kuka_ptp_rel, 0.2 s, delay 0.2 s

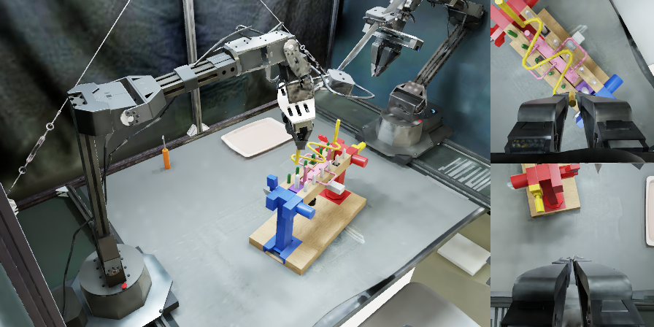R joints -2 -50 28 1 85 0, -1 -287 303, -1 44 -90, 100 0 -1, 0. L joints -8 4 -11 -6 84 23, -80 57 270, -13 -21 -97, -84 54 0, 6. Camera -573 586 755, 63 -49 -60, -62 -79 0

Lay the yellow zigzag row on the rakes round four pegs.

L: PTP_REL {A1 0.03, A2 0.02, A3 0.70, A4 -0.03, A5 -0.73, A6 0.13}
L: GRIP(0.0)
